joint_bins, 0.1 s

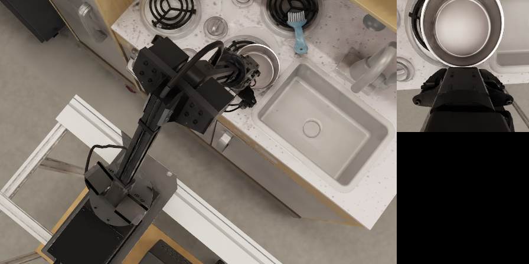R joints -5 30 32 2 27 -2, 279 -28 35, 1 0 -100, -9 -100 -1, 51. Camera 66 -104 842, 13 10 -99, 61 -79 0

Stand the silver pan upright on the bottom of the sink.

129 128 127 125 130 130 255
